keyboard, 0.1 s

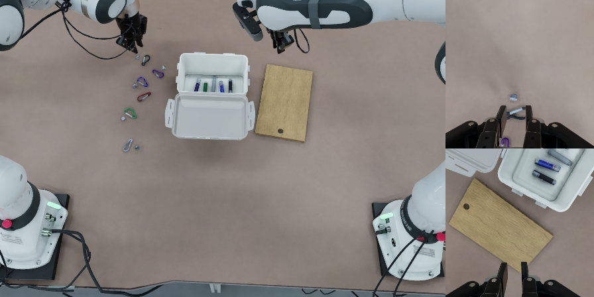R 168 910 730, 18 98 -2, -44 10 89, 21. L -283 1065 851, 1 100 -1, 52 0 85, 28. Camera 1123, 1 91 41, 100 -1 0

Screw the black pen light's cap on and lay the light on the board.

R> a11 f8 s2 k1 q4
